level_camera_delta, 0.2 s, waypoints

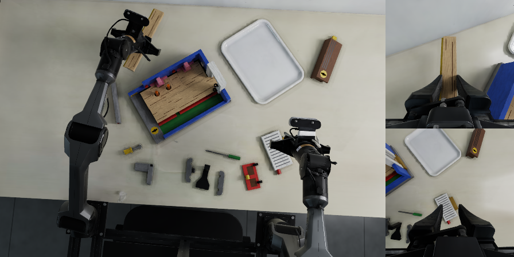R 301 1158 133, 3 92 40, 100 1 -9, 37. L -160 1234 472, 24 86 46, 90 -1 -44, 34. Camera 1315, 0 99 14, 100 0 0

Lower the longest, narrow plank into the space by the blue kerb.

R500499499500500500501 L560440400493528495466
